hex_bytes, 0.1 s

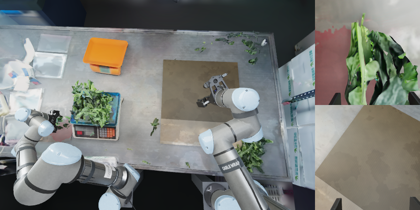R 207 802 249, -19 93 32, 87 0 50, 87. L -757 1102 165, 1 100 0, 1 0 100, 87. Camera 1137, -5 97 25, 100 5 0

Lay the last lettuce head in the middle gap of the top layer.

8008008008008008000167FC80280A800800800635
